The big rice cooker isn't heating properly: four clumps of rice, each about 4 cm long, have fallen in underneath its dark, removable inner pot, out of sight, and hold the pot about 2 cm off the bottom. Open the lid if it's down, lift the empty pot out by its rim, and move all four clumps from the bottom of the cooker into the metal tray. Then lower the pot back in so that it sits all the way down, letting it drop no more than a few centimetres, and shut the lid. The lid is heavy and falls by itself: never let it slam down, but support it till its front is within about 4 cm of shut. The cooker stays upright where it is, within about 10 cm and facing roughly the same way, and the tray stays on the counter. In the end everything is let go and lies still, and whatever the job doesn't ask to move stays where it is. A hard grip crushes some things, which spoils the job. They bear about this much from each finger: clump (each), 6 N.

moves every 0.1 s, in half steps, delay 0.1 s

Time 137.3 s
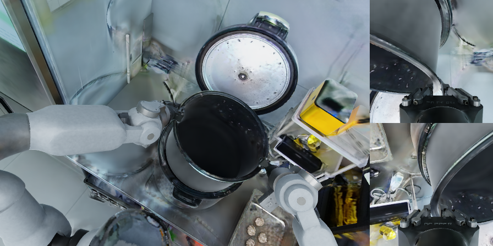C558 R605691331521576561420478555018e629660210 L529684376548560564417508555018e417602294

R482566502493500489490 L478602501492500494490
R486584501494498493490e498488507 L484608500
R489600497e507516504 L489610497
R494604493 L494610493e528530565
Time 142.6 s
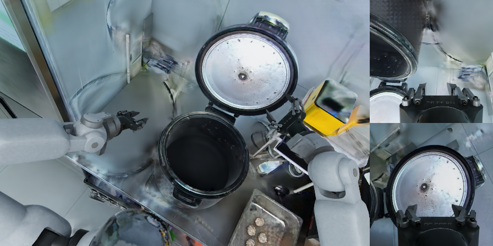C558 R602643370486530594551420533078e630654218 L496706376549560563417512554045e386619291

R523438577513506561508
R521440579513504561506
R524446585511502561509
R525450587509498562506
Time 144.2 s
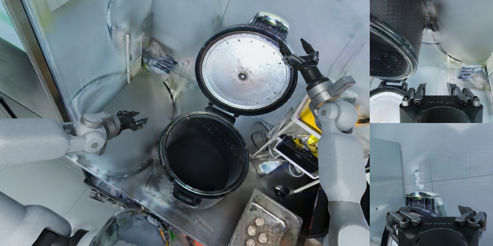C558 R609618413465488593593509536101e626645255 L496706376550560563417512554045e386619291

hold
hold
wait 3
R490498517
R481496533
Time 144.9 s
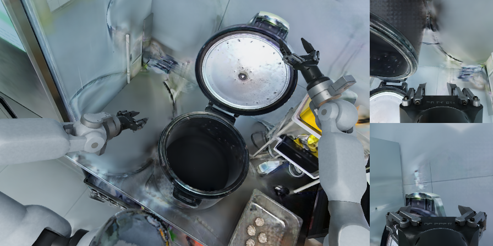C558 R609617414466488593593509535101e625644257 L496706376550560563417512554045e386619291

R464496556
R457494568
R448496558
R450498541
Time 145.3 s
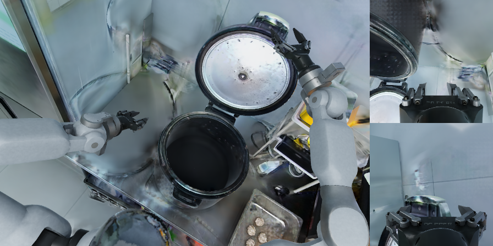C558 R601616425465489593593509536101e621641265 L496706376550560563417512554045e386619291

R460494505503498497500
R464492480504496493500
R469490448504492491500
R464488428505490488500
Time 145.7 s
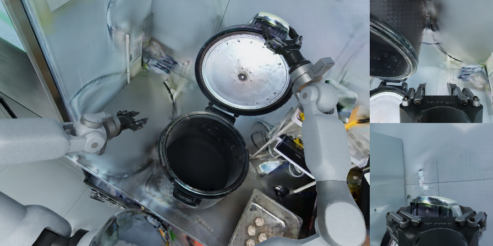C558 R595615423464489593593504537102e621641264 L496706376550560563417512554045e386619291

R461488413506488484495
R458490403506488482495
R454494388507486480493
R450498376508484475500e532538412
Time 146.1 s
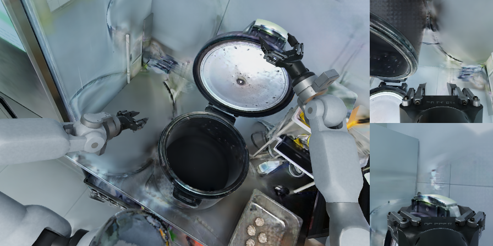C558 R589614405456490589590491543097e626643250 L496706376550560563417512554045e386619291

R450508368510482473494e530550412
R449512366510482473500
R456522367511482471500
R462528367513480470500
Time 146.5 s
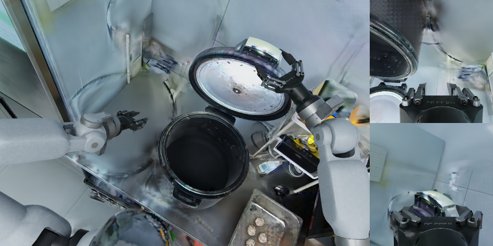C558 R579618376443496582578466553092e631655231 L496706376550560563417512554045e386619291

R471540369516482472500
R474546373518482471500
R462554377520482471500
R463556388524486474500
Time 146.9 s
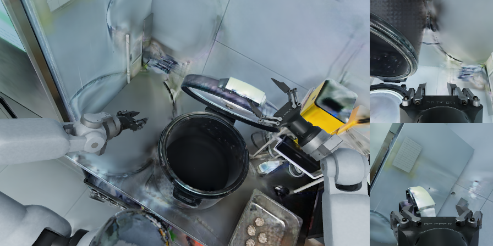C558 R574628354434500575563447556092e633670219 L496706376550560563417512554045e386619291

R452564392527484475500
R449570397527484475500
R450578403527486477500
R451582407528486479500
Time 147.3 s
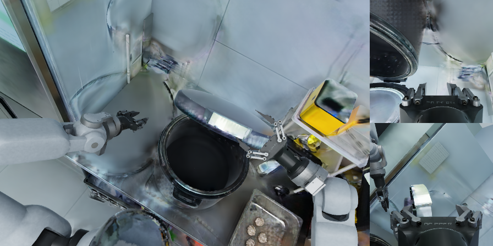C558 R564643334426501567545426551092e630692209 L496706376550560563417512554045e386619291

R455590414526488479494
R456594420526488479494e445600441
R460602429518490481495e438586439
R464612435508492484500
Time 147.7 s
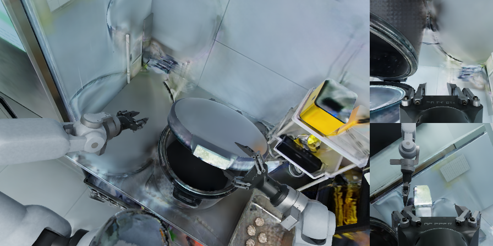C558 R556664318421503561528413541088e620712199 L496706376550560563417512554045e386619291

R470616445505496485500
R474616453503496485500
R479610464498498490500
R483604471496500493500
